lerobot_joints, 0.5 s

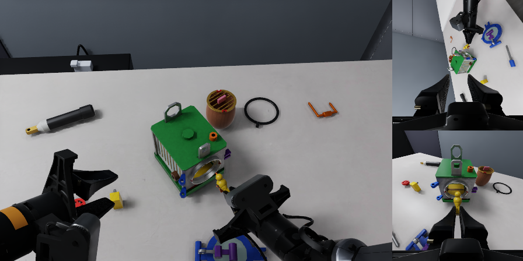R joints 55 95 -22 25 -41 -10, 282 -74 90, 75 43 -50, 49 -87 0, 8. L joints -34 51 -43 -27 38 111, 217 134 268, 60 -59 -54, -51 24 -83, 40. Camera -8 16 719, 59 -4 -81, -6 -100 0
{"right_j1.pos": 55.1, "right_j2.pos": 94.9, "right_j3.pos": -21.6, "right_j4.pos": 24.9, "right_j5.pos": -40.6, "right_j6.pos": -9.6, "right_grip.pos": 8, "left_j1.pos": -34.4, "left_j2.pos": 50.6, "left_j3.pos": -43.4, "left_j4.pos": -26.8, "left_j5.pos": 37.9, "left_j6.pos": 111.1, "left_grip.pos": 40}

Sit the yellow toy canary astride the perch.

{"right_j1.pos": 54.1, "right_j2.pos": 98.7, "right_j3.pos": -24.8, "right_j4.pos": 22.9, "right_j5.pos": -41.1, "right_j6.pos": -8.8, "right_grip.pos": 0, "left_j1.pos": -34.4, "left_j2.pos": 50.6, "left_j3.pos": -43.4, "left_j4.pos": -26.8, "left_j5.pos": 37.9, "left_j6.pos": 111.1, "left_grip.pos": 41}
